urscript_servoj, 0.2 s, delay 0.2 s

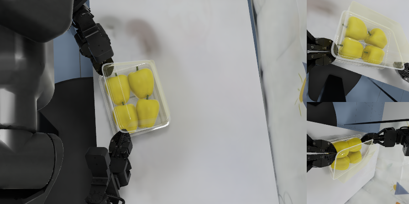R joints 35 -38 17 -100 18 -25 31, 155 -88 97, 25 81 -53, 96 -14 23, 0. L joints 34 42 -34 -131 -17 50 -22, 114 114 57, 18 -38 -91, -91 -41 -1, 0. Camera 212 -348 1347, 2 27 -96, 100 -9 0
servoj([0.6138, -0.6617, 0.2912, -1.7403, 0.3117, -0.4359, 0.5467]) # right
rq_move(255) # right
servoj([0.5970, 0.7278, -0.5998, -2.2938, -0.3045, 0.8731, -0.3862]) # left
rq_move(255) # left

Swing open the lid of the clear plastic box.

servoj([0.6249, -0.6988, 0.2168, -2.0828, 0.2609, -0.1221, 0.6931]) # right
servoj([0.5969, 0.7276, -0.6017, -2.2927, -0.3054, 0.8822, -0.3881]) # left
